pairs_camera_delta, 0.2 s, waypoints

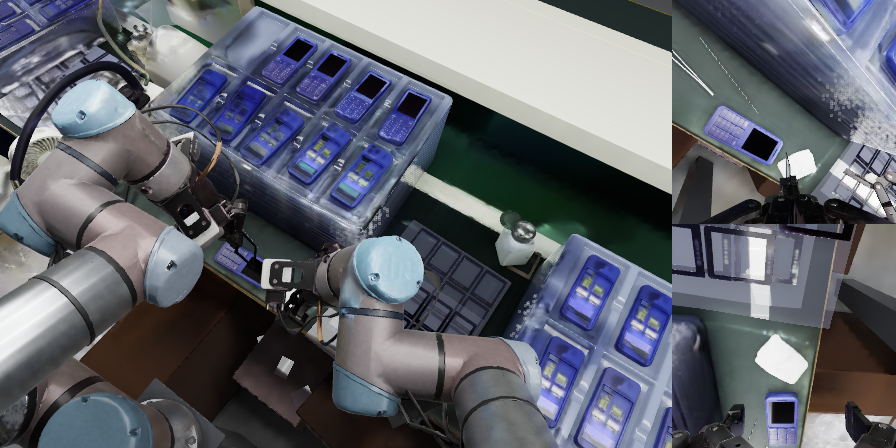R -68 108 778, -43 19 89, -51 76 -40, 87. L -164 25 747, 36 50 79, 93 -21 -30, 2. Camera 834, 0 -47 -88

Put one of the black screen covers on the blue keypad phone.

R: position x=-27 y=-13 z=+12 rotation rx=+0.2 ry=-0.2 rz=-0.1 grip=+1 | L: position x=-33 y=-3 z=+48 rotation rx=+1.3 ry=+21.5 rz=+10.3 grip=-2
